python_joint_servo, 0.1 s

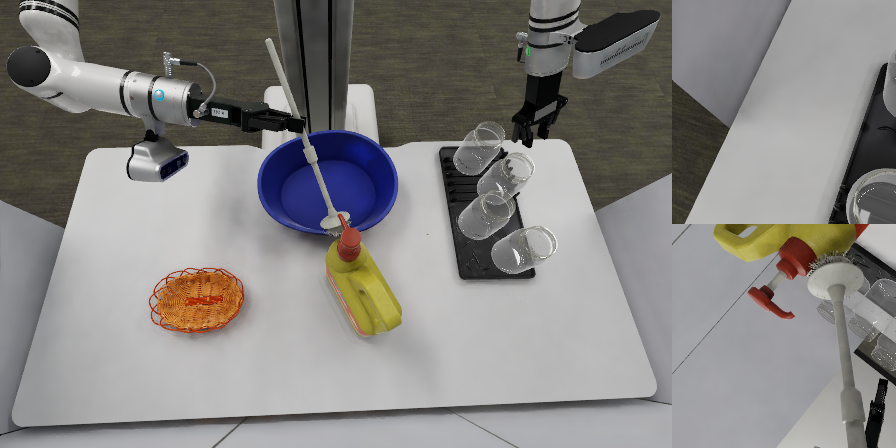R joints 26 103 -96 -49 125 78 29, 363 -23 300, 17 98 -9, -75 7 -66, 16. L joints -26 -64 140 114 -33 -79 -86, 298 411 172, 30 36 -89, 41 -88 -22, 25. Camera 648 13 650, -36 3 -93, 4 100 2
right.servo_j([0.446, 1.803, -1.672, -0.850, 2.176, 1.367, 0.506])
right.gripper.move(0.016)
left.servo_j([-0.461, -1.116, 2.436, 1.993, -0.578, -1.373, -1.497])
left.gripper.move(0.025)

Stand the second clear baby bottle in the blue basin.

right.servo_j([0.437, 1.794, -1.678, -0.878, 2.172, 1.356, 0.541])
right.gripper.move(0.000)
left.servo_j([-0.465, -1.122, 2.435, 1.969, -0.582, -1.359, -1.487])
left.gripper.move(0.027)
